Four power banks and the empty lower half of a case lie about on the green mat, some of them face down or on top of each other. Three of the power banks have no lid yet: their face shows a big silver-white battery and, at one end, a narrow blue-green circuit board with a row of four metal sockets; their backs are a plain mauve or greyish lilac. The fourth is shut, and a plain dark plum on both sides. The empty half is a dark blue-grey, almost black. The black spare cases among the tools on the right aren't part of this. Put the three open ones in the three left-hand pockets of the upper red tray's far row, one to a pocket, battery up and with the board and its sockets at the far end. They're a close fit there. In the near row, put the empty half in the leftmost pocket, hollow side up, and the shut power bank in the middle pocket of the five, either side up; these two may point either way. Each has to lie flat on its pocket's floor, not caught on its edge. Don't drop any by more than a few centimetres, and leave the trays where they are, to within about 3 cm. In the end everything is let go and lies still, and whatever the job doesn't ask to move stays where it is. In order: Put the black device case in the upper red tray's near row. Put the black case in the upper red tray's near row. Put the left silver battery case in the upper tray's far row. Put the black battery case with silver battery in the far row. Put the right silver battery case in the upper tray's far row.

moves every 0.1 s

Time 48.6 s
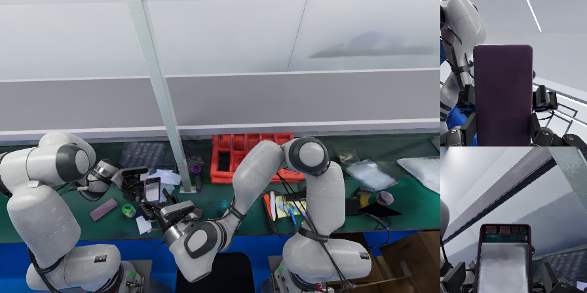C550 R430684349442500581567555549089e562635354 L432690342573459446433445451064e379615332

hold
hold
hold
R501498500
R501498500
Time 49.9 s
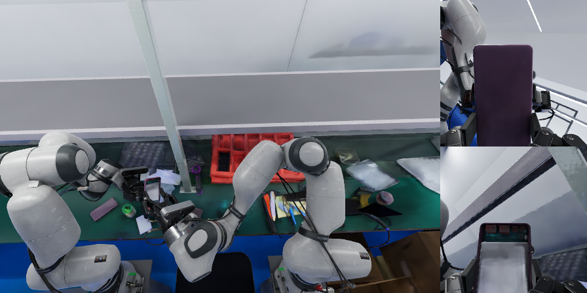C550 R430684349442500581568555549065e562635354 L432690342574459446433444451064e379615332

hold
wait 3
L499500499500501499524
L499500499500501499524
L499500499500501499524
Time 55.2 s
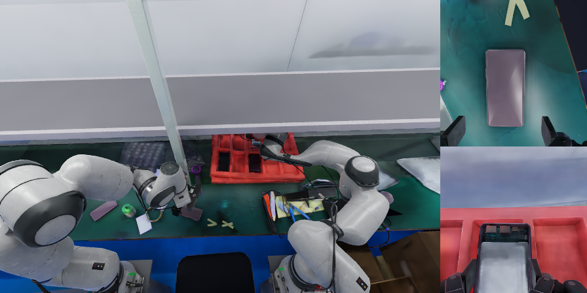C550 R554755476507586551600498491065e628676354 L451754361500600499468499405089e400602302

R492520521498496503490
R493514511499496502490
R494508505499497502490
R494504503499497502490
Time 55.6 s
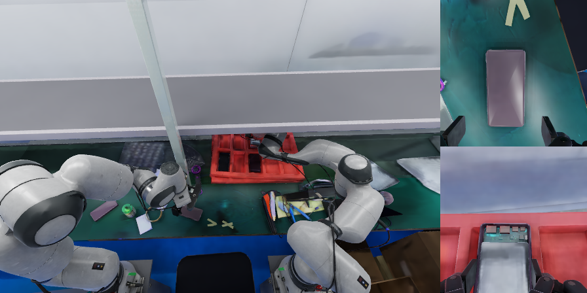C550 R554759480506586550600499491065e624677356 L451754361500600499468500405089e400602302

R494503501499497502490
R494504501499497502490
R493504500499497502490
R496503501499497501490
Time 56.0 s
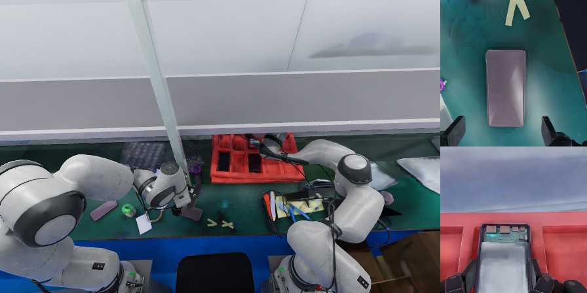C550 R553759480503587550600501493065e624677357 L451754361500600499468500405089e400602302

R498501501
hold
R501498500
hold
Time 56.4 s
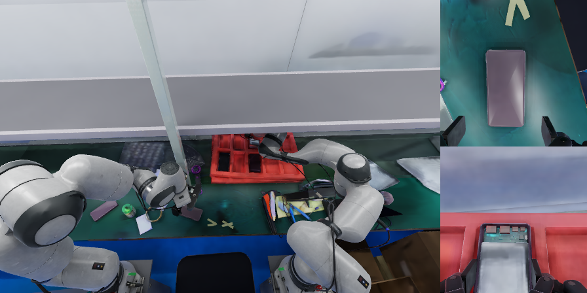C550 R552759481502587550600501494065e623676357 L451754361500600499468500405089e400602302

hold
hold
R499502498
R499502498
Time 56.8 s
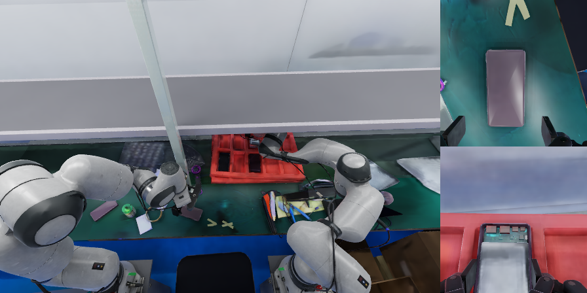C550 R553759481503587550600500495065e623675357 L451754361500600499468500405089e400602302

R499501499
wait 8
R498502499 L500507501
R498504499 L500514502
R498506498 L501530502
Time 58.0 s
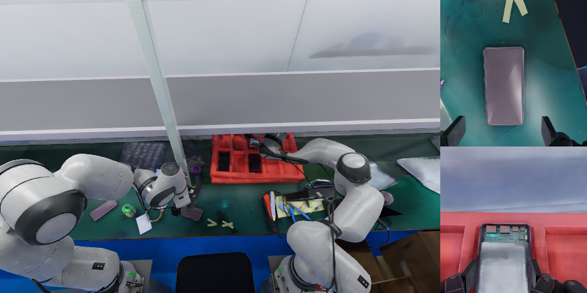C550 R552760480503587549600500495065e623675357 L450756361498600500466499406089e400603305

R498508499e496496502 L503544503
R498508499e495494503 L506548502500498497500
R499506500 L509548499499498496500
R502502501 L511539497499498497500
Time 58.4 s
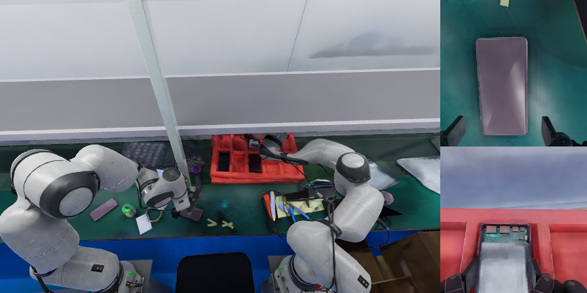C550 R551761480501587550600501496065e623675357 L448767362498600500466499406089e400607317

R502501501 L511529498499498497500
R502501501 L511517499500498498500
R502501501 L510508500501498498500
R502501501 L508503501501498498500
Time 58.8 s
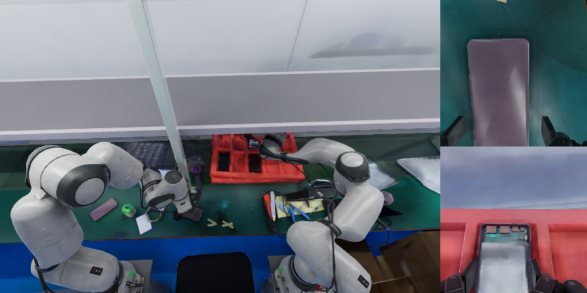C550 R552761480502587550600501495065e622674357 L449773362498600499466498406089e402611323

L507501500501498498500
L506501500501498498500
L506501499501498498500
L505501499
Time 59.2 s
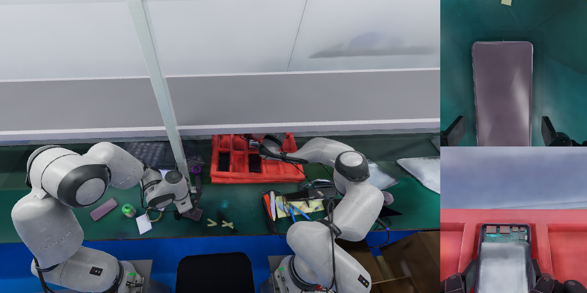C550 R552761480503587549600500494065e622673358 L450773362499600499467499406089e403611323

L504501498
L502501498
hold
hold
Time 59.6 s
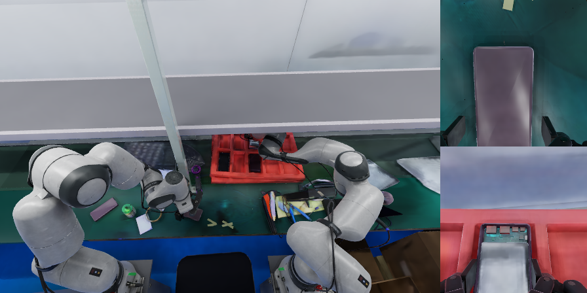C550 R552762480503587549600500494065e622673358 L451773362500600500468500405089e403611324

hold
hold
R499500500500500500524 L499500499500500500460
R499500500500500500524 L499500499500500500460
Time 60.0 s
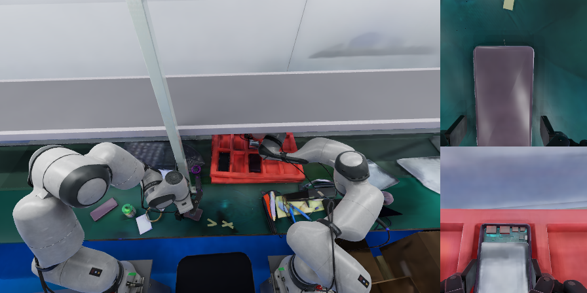C550 R552762480503587549600500494068e622673358 L451773362500600500468500405081e403611324

R499500500500500500524 L499500499500500500460
R499500500500500500517 L499500499500500500460
R499500500500500500509 L499500499500500500460
L499500499500500500460
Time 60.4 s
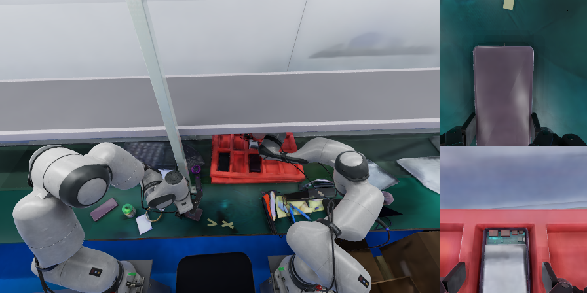C550 R552762480503587549600500494089e622673358 L451773362500600500468500405065e403611324

L499500499500500500460
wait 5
R499498494 L499493499
R497496488 L499487499
R491491470501499500500 L499468499
R487486453 L499449500
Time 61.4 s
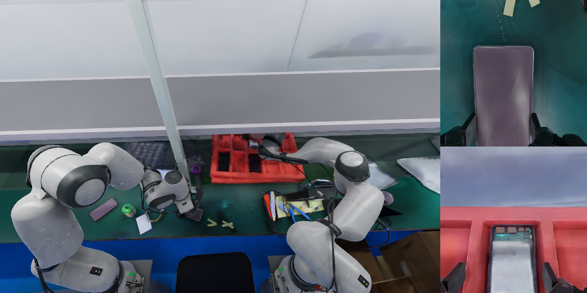C550 R549761477501587550600502495089e623672357 L453771361502600498469499405064e403610321

R484484431503498498500 L494423499499500500490
R484484414504498497500 L488405497499500501490
R484486402504499496500 L476397483497499499490e493469349
R485487396504499495500 L469394469497499497490e488483334
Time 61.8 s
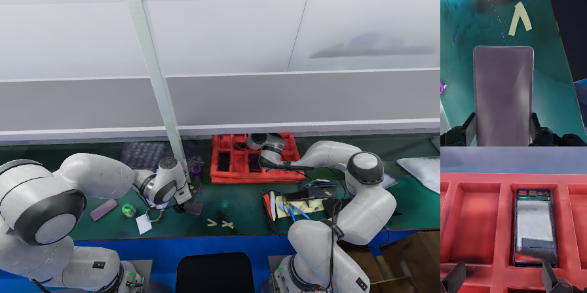C550 R540758457498585552600503498089e629666351 L452750360505600492474494404064e399602298

R485487395504499495500 L463397456496499491490e477499334
R485486397504499495500 L462402450495499487490
R484485399505500495500 L463409451488500476490
R483483402505500495500 L466416452482500467490
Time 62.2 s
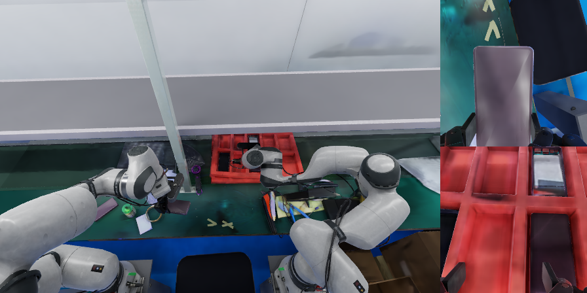C550 R532756427498585553600502501089e634658345 L441723347519596482478486404064e393601262

R477478407507498497500 L474431461476501459490
R471473412508497498500 L482444470473502456490
R462467421509496500500 L489457481471502455490
R456462429510494501500 L493464490470503455490
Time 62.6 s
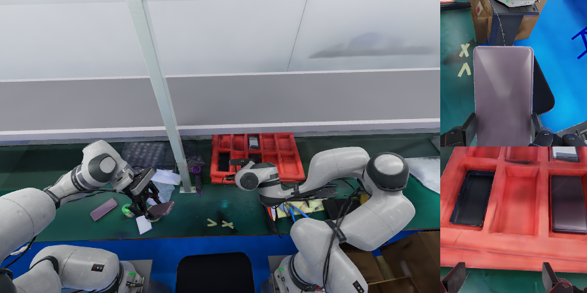C550 R520750401495583556600502505089e633651343 L432708336555573460471472409064e384603258

R449458436511493503500 L495466499468503454490
R445456440511492504500 L494467506467503454490
R442455442511492505500 L491468511467502455490
R441455443511492506500 L489469514467502455490
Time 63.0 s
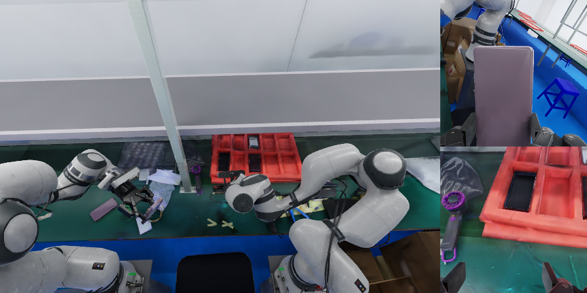C550 R502738381485577562599508515089e626647347 L430700331577528443455460420064e382599284

R442454445511492507500 L488471515470501457490
R442453446511491509500 L488473516472500459490
R443450448512490511500 L489476517477499464490
R444448450513490513500e459474507 L489477517480498469490
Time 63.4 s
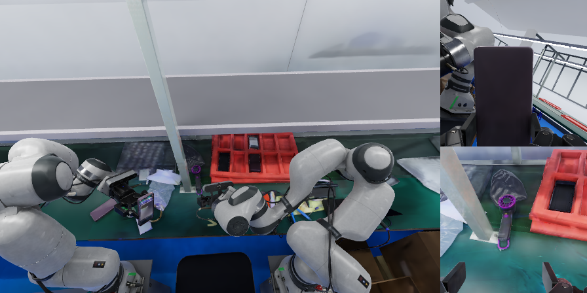C550 R483725363469569565595516528089e614644352 L427695330579484441441457432064e382605314

R444446452514490514500e459473504 L491480517486498476490
R444444453515489516500 L493482516491498481490
R442442454516489517500 L495483516496498486490
R442441454516489518500 L497484515499498489490
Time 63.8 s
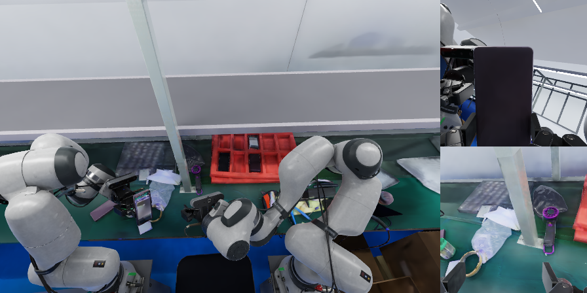C550 R466711347451556566587526542089e602639355 L425694331576467444436457437064e382611327

R441439454516489519500 L498484514501498491490
R440437455515489519500 L498485513502498492490
R442439459515490519500 L499485512502498493490
R444442463514491518500 L499489510501499495490
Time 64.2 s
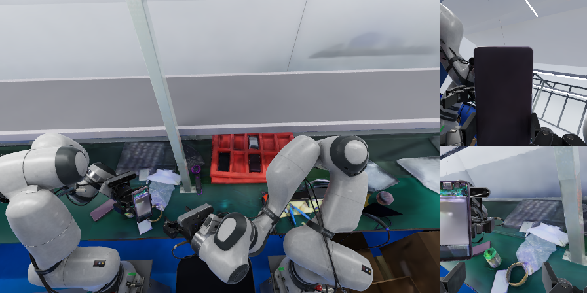C550 R450696331434539564575534557089e588634355 L425691333575464445434461436064e381612327

R449454475513493515500 L499493506501499497490
R453463486511495513500 L500497503
R463477499508498509500
R472487508506500506500e479480484
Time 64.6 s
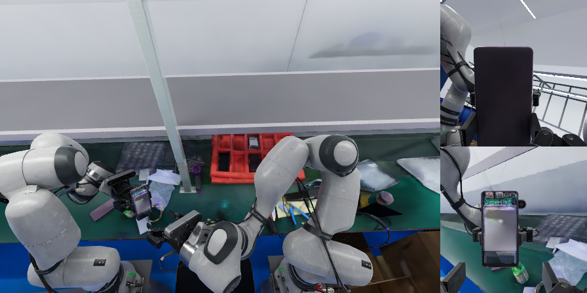C550 R438688324426527562567537564089e578630352 L425690334575463445434463435064e381612328

R482492509504500504500
R488493507503500504500
R492493504502500503500
R493494503501499503500
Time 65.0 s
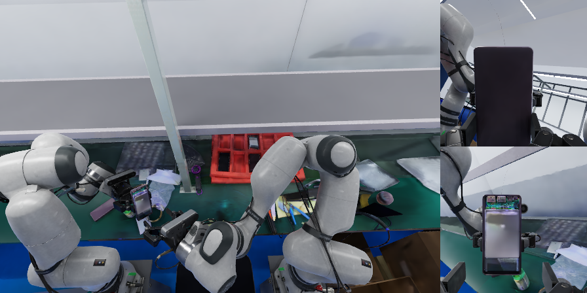C550 R436688326427525563568536564089e575628351 L425690334575463445434463435064e381612328

R493494502501499503500
R494494502501499503500
R495495502
R497496501
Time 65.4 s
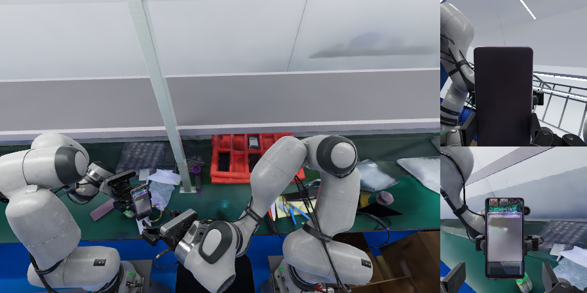C550 R435686326426523563566537565089e575627350 L425690334575463445434463435064e381612328

R498498501
hold
hold
hold
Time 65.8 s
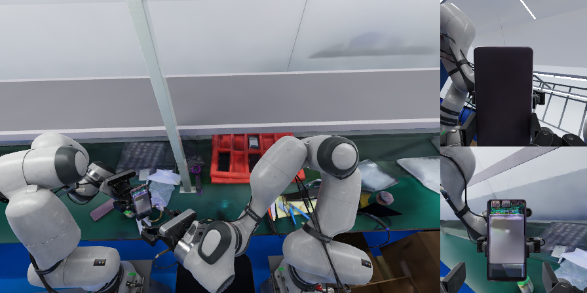C550 R434686326425522563566537565089e575626349 L425690334575463445434463435064e381612328

hold
hold
R500499503502501502500
R498497505504503504500
R494494511510507511500
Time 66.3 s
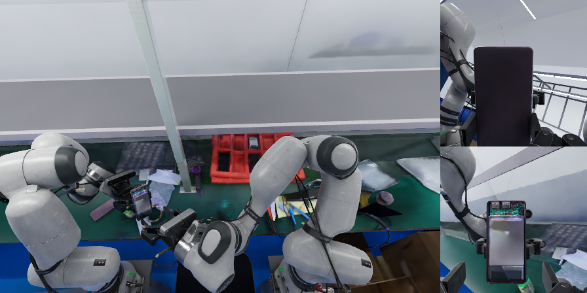C550 R434686328425519564566538565089e573625348 L425690334575463445434463435064e381612328

R490489516517511516500
R482486520521512519500
R475482522522512520500e430486465
R474482521518509516500e443493473
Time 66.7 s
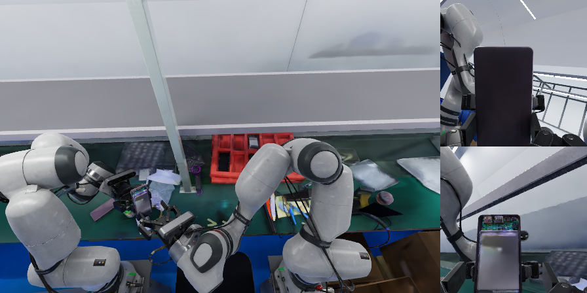C550 R429685335431496573566538565089e560622342 L425690334575463445434463435064e381612328

R475486520512507511500
R482492516507504506500
R488498513504503503500
R496502506502502501500
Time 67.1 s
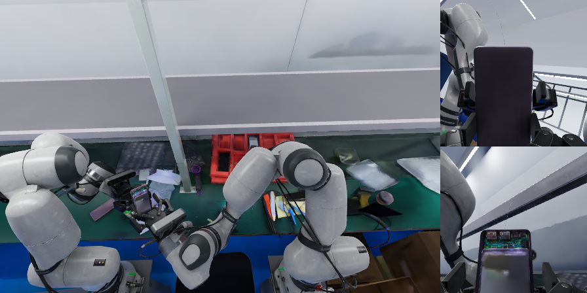C550 R422681341435485574565539565089e552622339 L425690334575463445434463435064e381612328

R500505500
R502507496
R503507495
R503507495
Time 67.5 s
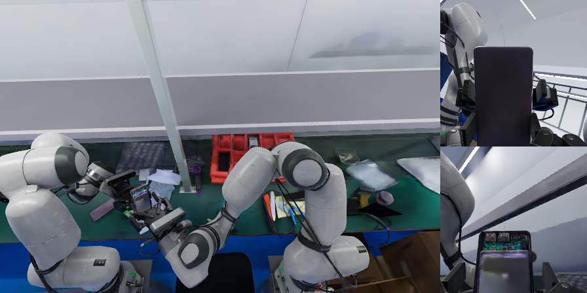C550 R421681341435485574565539565089e552622339 L425690334575463445434463435064e381612328

R503506496
R504505497
R504503499
R504503500
